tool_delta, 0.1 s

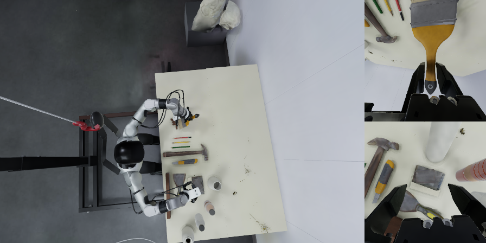R 83 1242 -198, 51 83 23, 41 0 -91, 82. L 73 1208 252, 52 85 -9, -5 13 99, 21. Camera 1360, 1 98 19, 100 -1 0

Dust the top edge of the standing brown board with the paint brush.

R500500500500500500501 L499491498503500500479
